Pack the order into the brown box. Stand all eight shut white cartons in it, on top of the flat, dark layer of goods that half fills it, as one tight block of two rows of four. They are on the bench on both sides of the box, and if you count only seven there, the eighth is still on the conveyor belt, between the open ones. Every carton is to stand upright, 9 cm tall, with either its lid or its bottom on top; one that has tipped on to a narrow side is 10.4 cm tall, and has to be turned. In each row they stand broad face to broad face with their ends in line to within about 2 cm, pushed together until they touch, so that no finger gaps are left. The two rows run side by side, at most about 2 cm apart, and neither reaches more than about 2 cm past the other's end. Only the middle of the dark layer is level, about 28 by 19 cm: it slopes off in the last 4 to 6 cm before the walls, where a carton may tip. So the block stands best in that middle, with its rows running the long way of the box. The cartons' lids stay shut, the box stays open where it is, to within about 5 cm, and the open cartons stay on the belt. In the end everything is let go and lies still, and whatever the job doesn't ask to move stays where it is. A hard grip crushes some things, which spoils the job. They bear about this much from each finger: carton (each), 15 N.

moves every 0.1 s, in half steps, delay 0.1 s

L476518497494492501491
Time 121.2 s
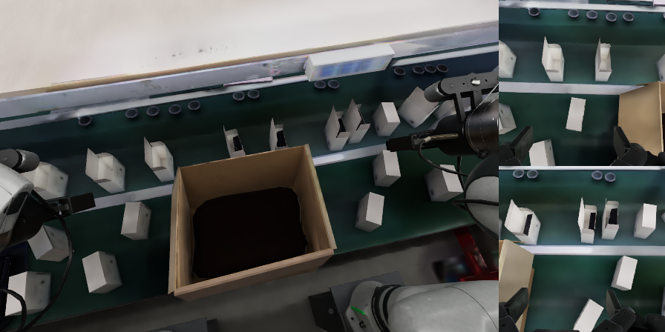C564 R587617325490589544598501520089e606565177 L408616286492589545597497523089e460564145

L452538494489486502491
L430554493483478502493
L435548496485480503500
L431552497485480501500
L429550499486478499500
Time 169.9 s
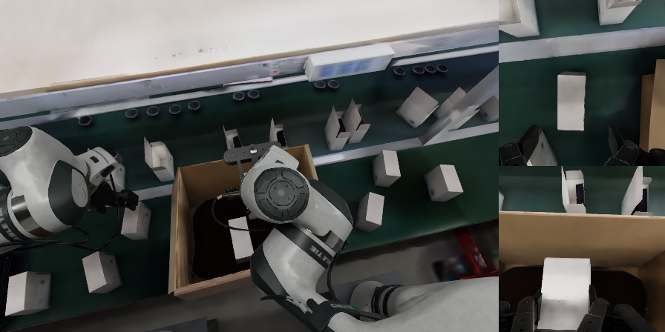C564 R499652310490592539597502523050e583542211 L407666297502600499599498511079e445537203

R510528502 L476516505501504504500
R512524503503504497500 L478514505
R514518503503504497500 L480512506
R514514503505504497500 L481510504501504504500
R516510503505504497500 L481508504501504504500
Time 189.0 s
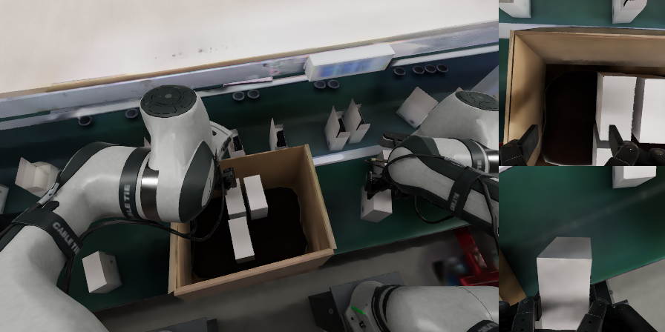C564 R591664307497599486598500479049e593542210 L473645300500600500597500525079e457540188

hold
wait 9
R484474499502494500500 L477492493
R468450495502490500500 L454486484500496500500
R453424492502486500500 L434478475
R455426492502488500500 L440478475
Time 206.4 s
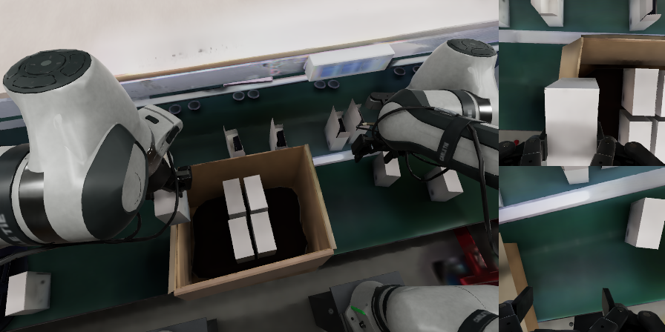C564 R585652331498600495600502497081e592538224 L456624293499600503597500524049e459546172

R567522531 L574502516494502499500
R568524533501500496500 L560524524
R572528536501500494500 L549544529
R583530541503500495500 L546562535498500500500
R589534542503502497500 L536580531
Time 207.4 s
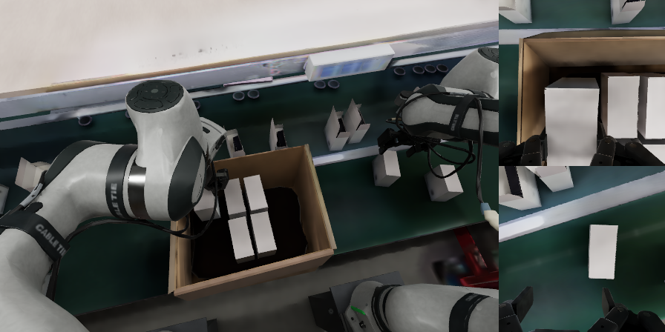C564 R611663344498600499599502489081e595537242 L470644301501600500598499520049e457540187

R546516522 L504544501
R543514518 L502540500
R538510514 L502534500
R532508513 L502528500
R528506510500498498500 L502522500
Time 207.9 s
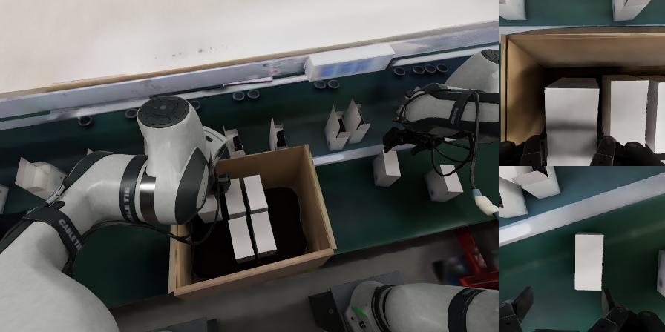C564 R617667347499600499599501488081e596538248 L470652301501600500598499520049e456539192

R526506510 L502520500
R525504509 L500520500
R525504509 L500520500
R519502508 L500516500
R513500505 L500510500
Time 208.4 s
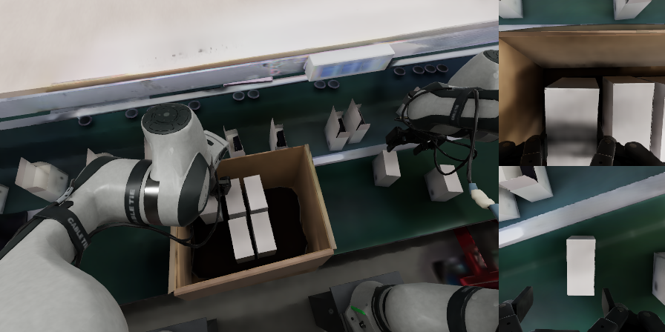C564 R620668349499600499599501488081e596539251 L470656302501600500598499520049e455539194

R509498504 L500504500
R508496502
R508496502
R508496502
R506496501
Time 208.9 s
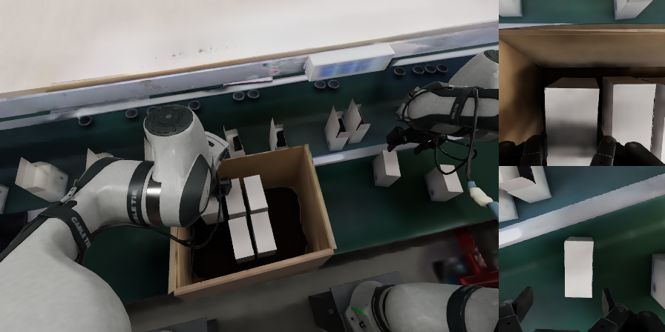C564 R621669349499600499599501488081e597539252 L471657302501600500598499521049e455539194

R504498501 L496500499
L496500499
hold
hold
hold
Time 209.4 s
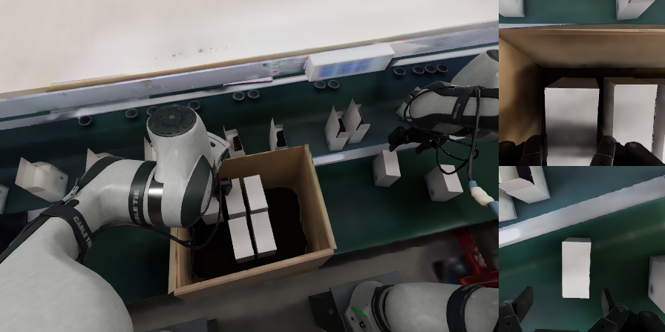C564 R622669349499600499599500489081e597539252 L471657302500600500598500521049e455539194

hold
hold
hold
R500530498 L502508498
R500560498 L506516499
R501588496500502498500 L509522498
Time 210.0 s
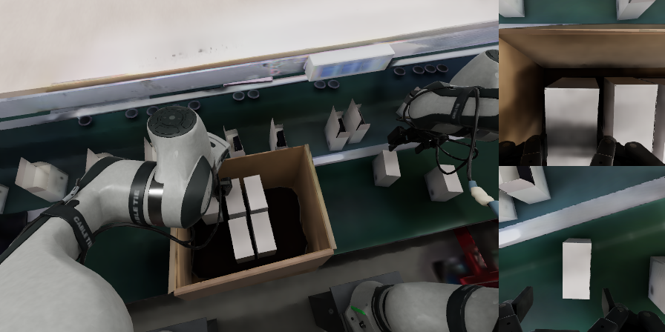C564 R622670350500600500599500489081e597539254 L471658302500600500598500521049e455539195

R499578494 L509520498
R499584494 L508524500
R499584496 L510526500
R497580497 L510526502
R495574497 L508528502
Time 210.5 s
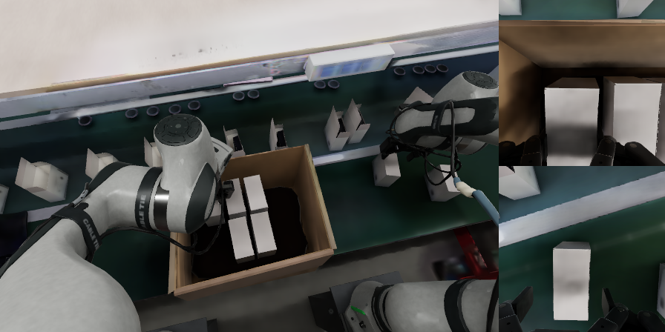C564 R623684350501600500599498489081e598542263 L472661301499600501598501521049e455539196

R495566497 L508530502
R495548497 L506528501
R495534497 L504526501
R495518497501502504469 L503518503498500498507
R496508499501502504469 L503510503498500498507
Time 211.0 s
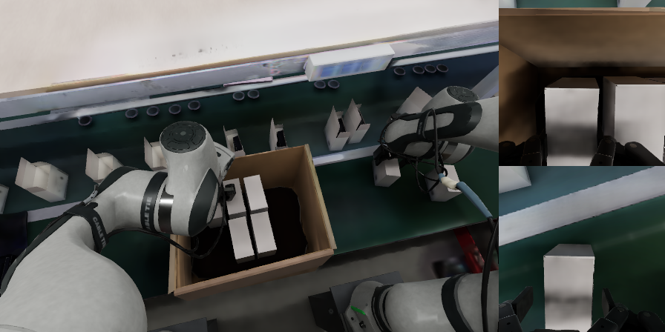C564 R623694349501600499599498489080e599545271 L472665301499600501598501521050e455538199

R496502499502500502472 L503506503498500500505
R496502499502500502482 L503504503
R496502499502500502492 L503504503
R497502497 L503502503
R497502497 L503502503
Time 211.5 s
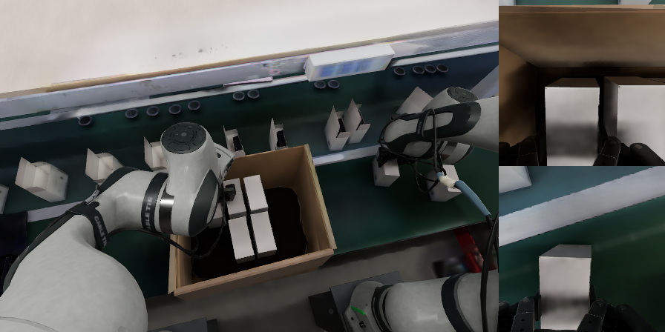C564 R623695349501600500599499489050e599545271 L472666301499600500598501521056e455538199

R497502497 L503500505
R499502496 L503500505
R499502496 L505498505
R499502496 L503498505
R499500496 L503498503
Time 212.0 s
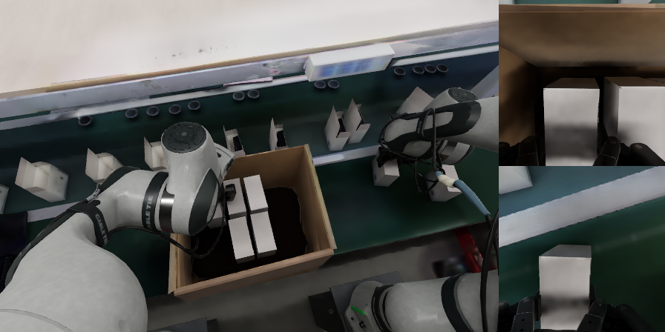C564 R622695349500600500599500489050e599545271 L473666301499600500598501521056e454538200

R498468498 L502466500
R498434498 L500432498
R480394489 L490390490498500500524
R462364475 L480356479500500500524
R437354460 L453354461500500500521
